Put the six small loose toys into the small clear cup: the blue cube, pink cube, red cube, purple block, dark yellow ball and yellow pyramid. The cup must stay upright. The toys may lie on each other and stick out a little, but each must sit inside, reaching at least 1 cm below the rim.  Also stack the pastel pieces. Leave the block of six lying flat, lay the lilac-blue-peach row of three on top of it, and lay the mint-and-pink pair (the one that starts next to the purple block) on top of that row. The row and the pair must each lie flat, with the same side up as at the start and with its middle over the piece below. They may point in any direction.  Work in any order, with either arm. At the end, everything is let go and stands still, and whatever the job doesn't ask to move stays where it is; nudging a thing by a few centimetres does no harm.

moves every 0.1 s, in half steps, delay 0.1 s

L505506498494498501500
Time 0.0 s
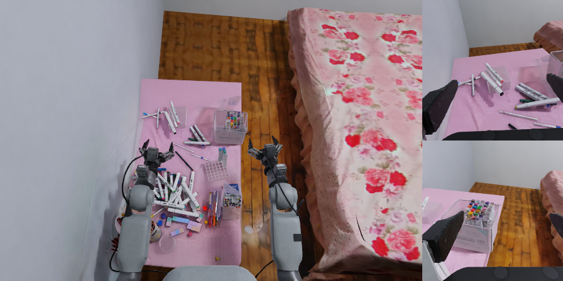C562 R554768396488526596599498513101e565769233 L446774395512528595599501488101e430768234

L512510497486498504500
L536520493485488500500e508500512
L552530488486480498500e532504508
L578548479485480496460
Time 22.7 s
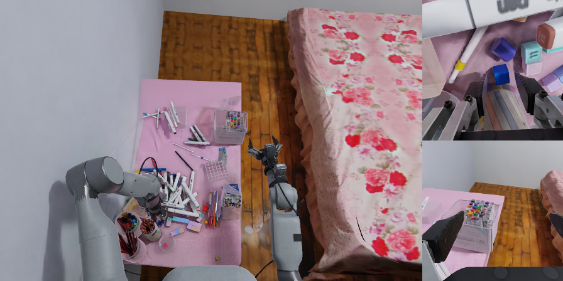C562 R554768396488526596599498513101e565769233 L440834316500596474595492471034e421676312

L499508498
L499508498500500500466
L499504498500500500466
L500502500500500500477
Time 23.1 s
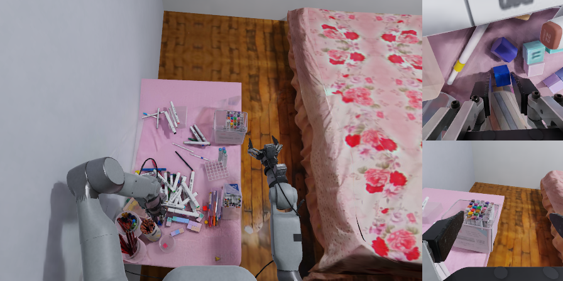C562 R554768396488526596599498513101e565769233 L440835315500596474595492471021e421677312

L502502499500500500483
L500502500500500500483
L500502500500500500483
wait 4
L501480506500500500504
L500460511
L504434518501504502500
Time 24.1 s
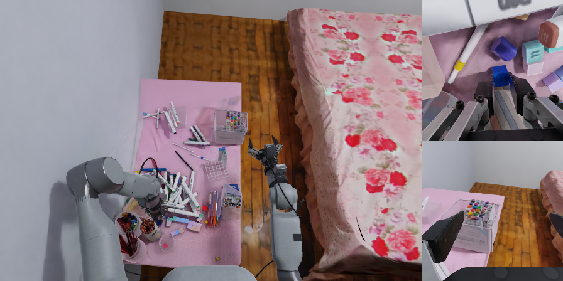C562 R554768396488526596599498513101e565769233 L440833316500596474595492470018e421675312

L505422517502508504500
L513430514504512505500
L513446505504514505500
L517464495502516505500
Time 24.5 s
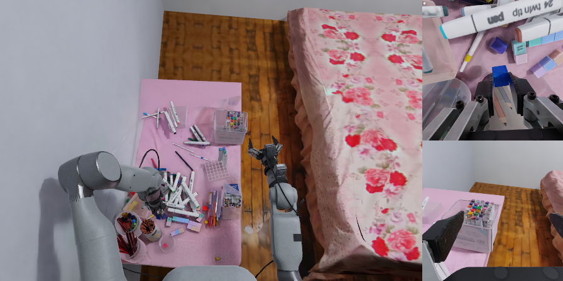C562 R554768396488526596599498513101e565769233 L441821319496597476593495465018e423664311

L519474494504518505500
L525482487505524507500
L526486480506528508500
L537492466508536508500
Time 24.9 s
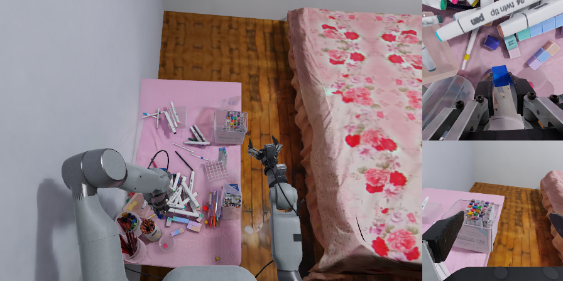C562 R554768396488526596599498513101e565769233 L445816318488597480588501452018e428658311

L539496454510542507500e526496504
L540498438509548505500e508504503
L543498429507548501500
L537498420506546499500
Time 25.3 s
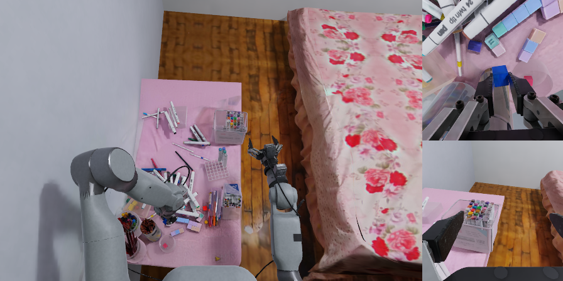C562 R554768396488526596599498513101e565769233 L451816311479598494569510428018e433657311

L526498421507546501500e489524505
L514500433505536502500e468538506
L515506436504526500500
L509512457504518500500
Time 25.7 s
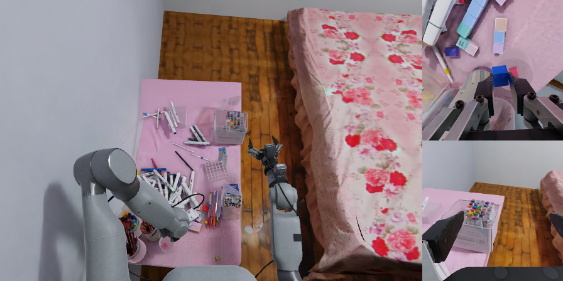C562 R554768396488526596599498513101e565769233 L455816299478597507545516412018e432662312

L503518463503514501500e478546505
L495522483501508502500e462552504
L497528484
L499516498
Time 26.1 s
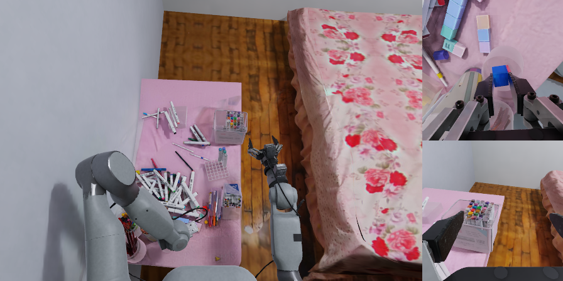C562 R554768396488526596599498513101e565769233 L455819294478597510538518409018e430669313

L498506501
Le493508499
hold
hold
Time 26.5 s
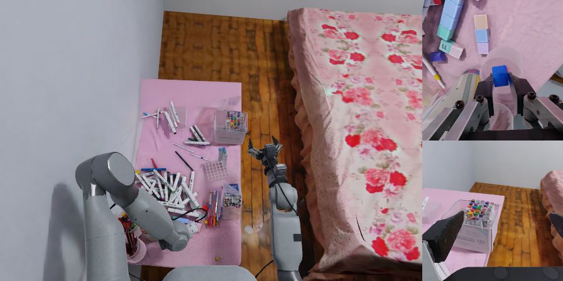C562 R554768396488526596599498513101e565769233 L455821293478597510538518409018e429671314

hold
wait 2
L500506500
L497512499
L497510499
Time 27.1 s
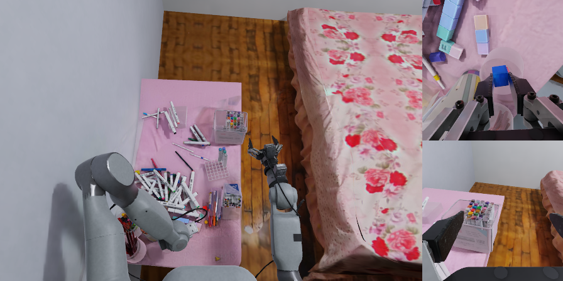C562 R554768396488526596599498513101e565769233 L455821293478597510538518409018e428672314

L496512500e487520499
L496514500e484524498
L497512497
L497510499
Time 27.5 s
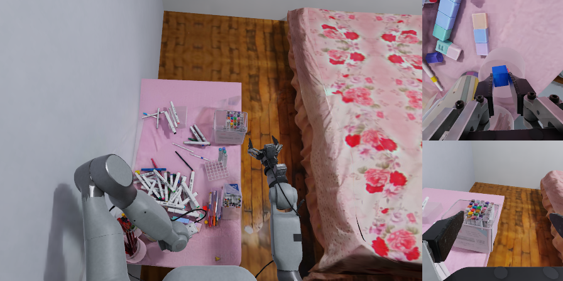C562 R554768396488526596599498513101e565769233 L454824293478597510538518409018e426675314

L496512502
L496512500
L495514498
L495514498
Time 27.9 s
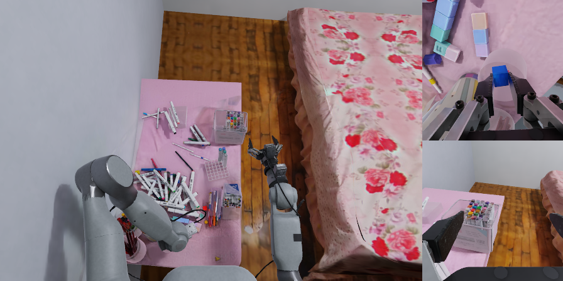C562 R554768396488526596599498513101e565769233 L454826294478597510538518409018e426677314

L497512497
L497512499e493518499
L496514500e493518499
L496512500
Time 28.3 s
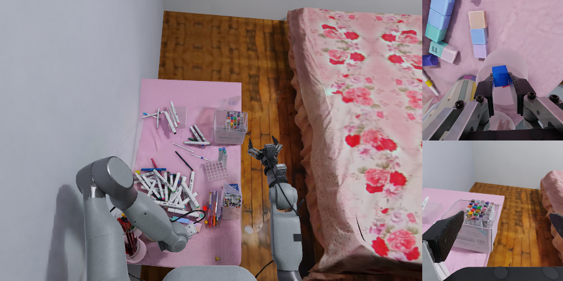C562 R554768396488526596599498513101e565769233 L453828294478597510537518409018e426679314

L499506498501500502514
L499502498501500502507
L499500498500500500505
hold
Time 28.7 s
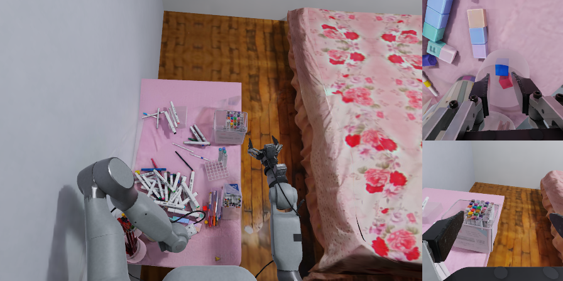C562 R554768396488526596599498513101e565769233 L453829294477597511537519409026e426681314

hold
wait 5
L504478500
L511456500499502498500
L511446510498504495509
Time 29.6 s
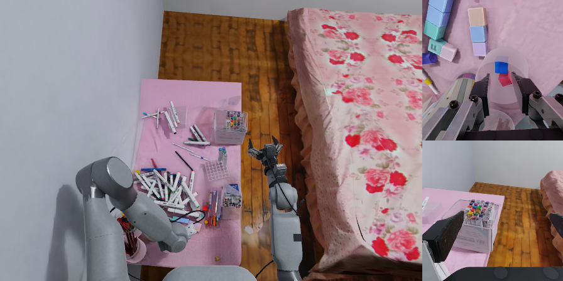C562 R554768396488526596599498513101e565769233 L453827293478597510537518409026e425678313

L507448516495504493509
L497464537493504494507
L488480547490504491500
L471502568488496497500e508458494
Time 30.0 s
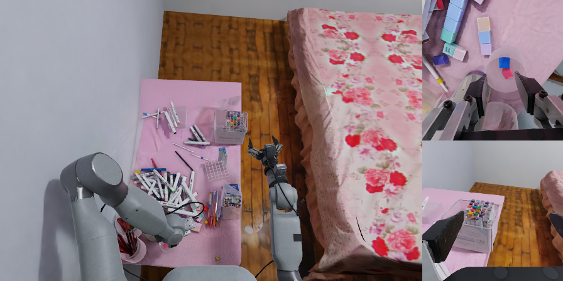C562 R554768396488526596599498513101e565769233 L454819297483598505535511407034e421668311

L461514579487488501500e528472503
L458524602495482502500
L452532609497474503500
L465534590502478495500
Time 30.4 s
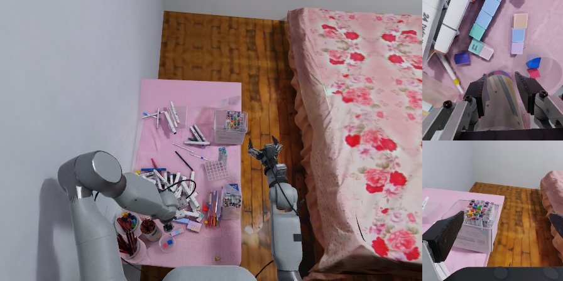C562 R554768396488526596599498513101e565769233 L448822311485599495543502410034e422664311

L478530573507484486500e484518498
L486532537506492489500e494516501
L487534519505496496500
L495524502
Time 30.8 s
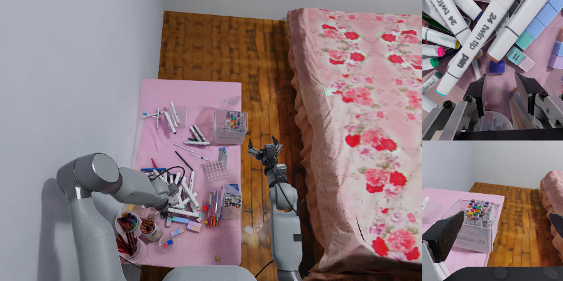C562 R554768396488526596599498513101e565769233 L444828323492600497552501414034e420668311

L496510502
hold
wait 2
L498508501500502500500
L498512501500506500500
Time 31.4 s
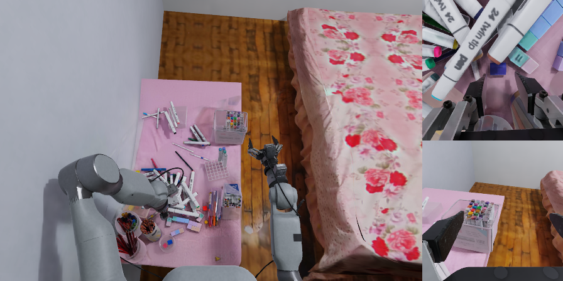C562 R554768396488526596599498513101e565769233 L444830323492600497552501415034e419670311

L497510499
L497512499
L497514499500504500500
L499510498
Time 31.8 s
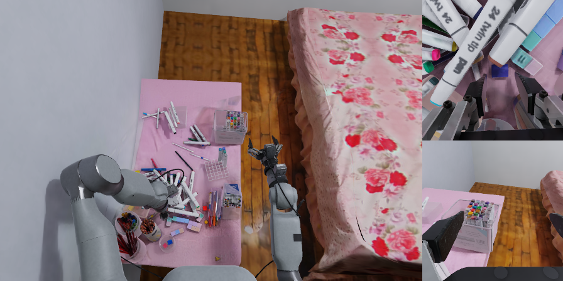C562 R554768396488526596599498513101e565769233 L443832323493600498550502413034e420672311

L498510496498504501500
L497514499
L497512499
L497510499
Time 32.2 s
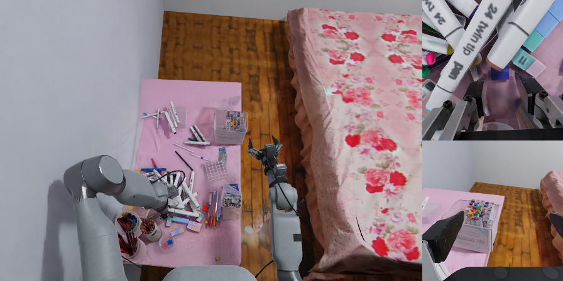C562 R554768396488526596599498513101e565769233 L443834323492600497548501412034e421673312

L499512498
L499510498
L499510498
L500510500
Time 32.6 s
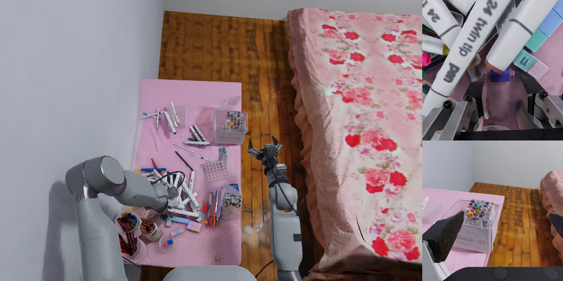C562 R554768396488526596599498513101e565769233 L443836323492600497548501412034e421675312

L499508498500502500466
L500502500500502500466
L500500500500500500476
L500500500500500500479
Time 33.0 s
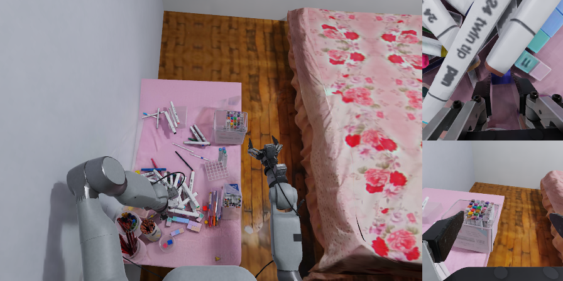C562 R554768396488526596599498513101e565769233 L443837323492600497547501412022e421676312

L500500500500500500479
L500500500500500500479
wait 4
L501480497501500502504
L502460495
L502444479500500511500
L502440464500498520500
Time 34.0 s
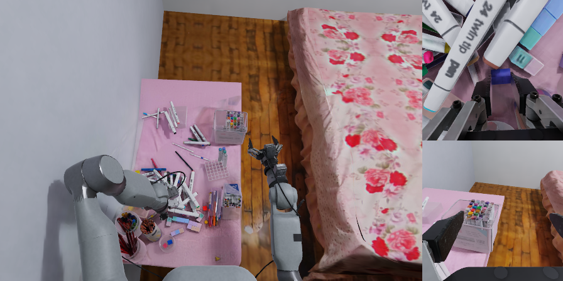C562 R554768396488526596599498513101e565769233 L442832322490599498547503412022e422672312

L525450452498504521500
L537462451496508519500
L549472443495512513500
L557476440496514506500
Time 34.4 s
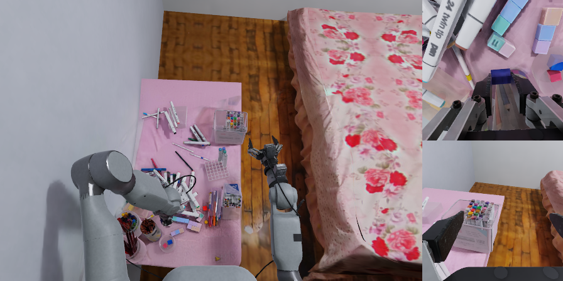C562 R554768396488526596599498513101e565769233 L446823313475597497545508411022e429666313

L540478428497512503500
L524478421501510502500
L504490426
L497500434501504497500
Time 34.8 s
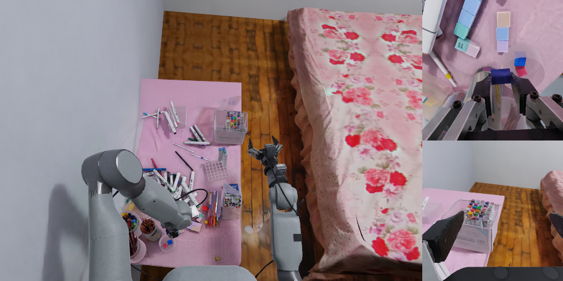C562 R554768396488526596599498513101e565769233 L452819301473596499538510408022e435665314

L490514458e475528502
L487522471e473536503
L495516489
L501506497
